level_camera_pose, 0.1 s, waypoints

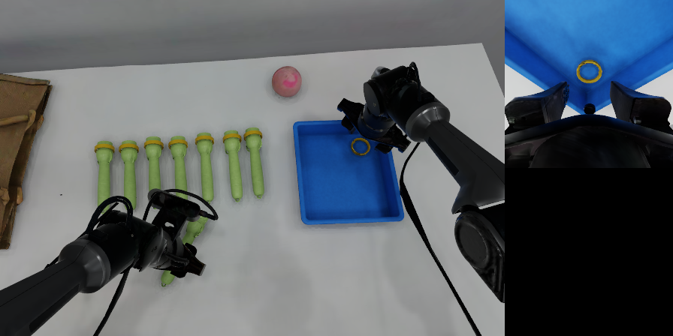R 235 684 357, 13 98 17, -77 -1 64, 53. L -137 695 123, 5 99 10, -90 0 43, 41. Camera 747, 0 92 39, 100 0 0
R559671339513598517423499564053 L466674281505599510410500543041

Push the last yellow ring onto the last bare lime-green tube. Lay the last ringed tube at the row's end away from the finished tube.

R559681340513598517423499564052 L466681281505599510410500543042
